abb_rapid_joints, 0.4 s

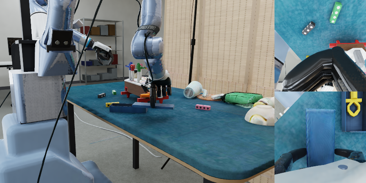R joints 56 -78 -45 -86 -78 82 -3, 302 -259 54, -20 18 -96, 68 73 0, 53, tips -8 88 125, -23 130 146, -25 79 89, -39 79 74, -58 82 68. L joints -24 -47 -18 -114 71 37 3, 357 275 176, -9 -57 -82, 99 -17 0, 33, tips 4 94 123, 24 121 144, 24 77 86, 39 75 74, 56 75 66. Camera -234 -966 266, 54 82 -18, 84 -55 0
T_ROB_R: MoveAbsJ [56.3,-78.0,-45.4,-85.8,-78.2,82.1,-2.9], vmax, fine, tool0;
T_ROB_R: g_MoveTo 52.6;
T_ROB_R: Set_thumb [-8.4,88.4,124.9];
T_ROB_R: Set_index [-22.7,129.9,146.2];
T_ROB_R: Set_middle [-24.7,79.0,88.6];
T_ROB_R: Set_ring [-39.0,79.1,73.7];
T_ROB_R: Set_little [-57.6,82.2,68.1];
T_ROB_L: MoveAbsJ [-23.6,-46.7,-17.7,-113.7,70.5,36.9,3.0], vmax, fine, tool0;
T_ROB_L: g_MoveTo 32.6;
T_ROB_L: Set_thumb [3.8,94.0,123.0];
T_ROB_L: Set_index [23.9,120.7,144.5];
T_ROB_L: Set_middle [24.2,77.4,86.5];
T_ROB_L: Set_ring [39.5,74.9,74.3];
T_ROB_L: Set_little [56.2,75.2,65.8];

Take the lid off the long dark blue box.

T_ROB_R: MoveAbsJ [48.4,-81.2,-44.3,-71.5,-80.9,81.7,3.0], vmax, fine, tool0;
T_ROB_R: g_MoveTo 5.6;
T_ROB_R: Set_thumb [-8.5,88.1,125.3];
T_ROB_R: Set_index [-22.7,129.6,146.1];
T_ROB_L: g_MoveTo 39.0;
T_ROB_L: Set_index [23.9,120.6,144.4];
T_ROB_L: Set_middle [24.2,77.4,86.4];
